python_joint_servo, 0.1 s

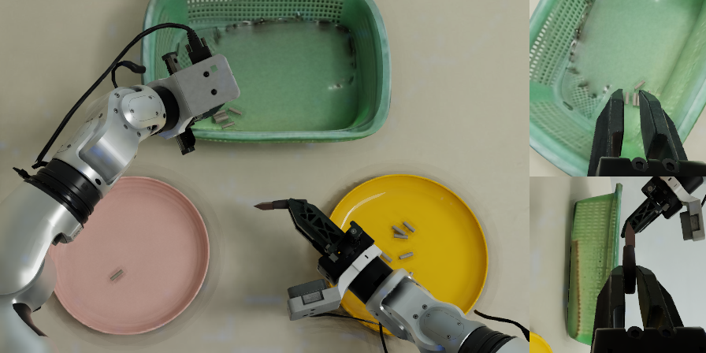R joints -44 -62 85 -9 -23 3 -31, 305 -28 99, 63 78 -5, 6 2 100, 11. L joints -77 41 -75 34 -48 26 -31, 434 80 100, 54 -46 -71, -82 -49 -30, 14. Camera 81 -18 927, 30 3 -95, 11 -99 0
right.servo_j([-0.772, -1.086, 1.489, -0.160, -0.410, 0.052, -0.548])
right.gripper.move(0.011)
left.servo_j([-1.344, 0.712, -1.311, 0.591, -0.834, 0.448, -0.541])
left.gripper.move(0.014)

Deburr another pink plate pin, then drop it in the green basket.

right.gripper.move(0.000)
left.servo_j([-1.348, 0.716, -1.310, 0.596, -0.838, 0.448, -0.547])
